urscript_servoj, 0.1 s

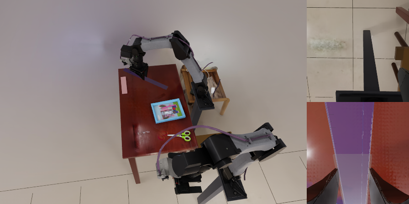R joints -23 123 103 -69 0 12, 359 -403 77, 2 -1 -100, -57 -82 -1, 28. L joints 11 85 106 -85 3 10, 277 310 297, 43 3 -90, 1 -100 -2, 86. Camera 411 487 1076, -7 -56 -82, -99 13 0
servoj([-0.4017, 2.1528, 1.8040, -1.2005, -0.0022, 0.2120]) # right
rq_move(172) # right
servoj([0.1864, 1.4867, 1.8447, -1.4798, 0.0580, 0.1742]) # left
rq_move(2) # left

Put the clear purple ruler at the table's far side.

servoj([-0.3516, 2.2150, 1.8435, -1.2131, -0.0029, 0.5416]) # right
rq_move(180) # right
rq_move(1) # left
